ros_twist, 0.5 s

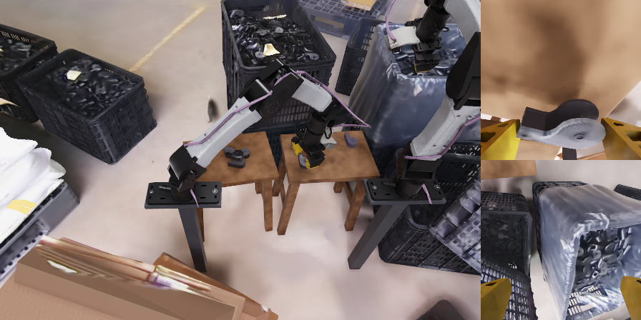R 321 -362 774, 35 -15 -92, 94 5 35, 88. L 206 -70 441, -7 14 -99, -91 -42 1, 62. Camera -521 161 1332, 63 -1 -78, -2 -100 0

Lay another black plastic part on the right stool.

right_twist: {linear: {x: 0.001, y: -0.001, z: 0.000}, angular: {x: 0.00, y: 0.00, z: 0.00}}
right_gripper: {position: 0.089}
left_twist: {linear: {x: 0.000, y: 0.000, z: -0.001}, angular: {x: 0.00, y: 0.00, z: 0.00}}
left_gripper: {position: 0.057}
